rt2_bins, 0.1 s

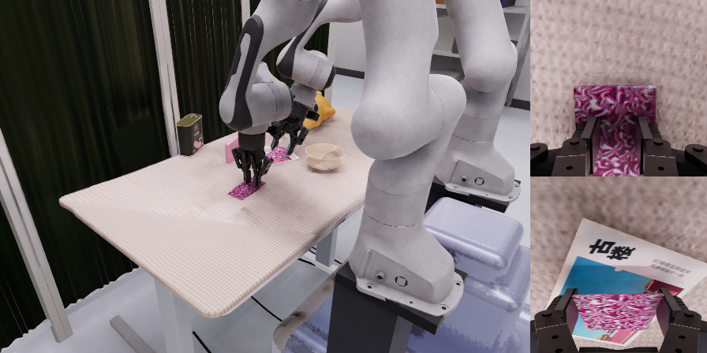R 514 -56 25, 0 55 -84, -100 -1 0, 53. L 451 160 23, 1 0 -100, -100 -7 -1, 25. Camera -223 884 572, 57 -66 -48, -76 -65 0

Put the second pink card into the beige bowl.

0 128 128 128 128 128 128 134 128 128 130 128 128 128 179
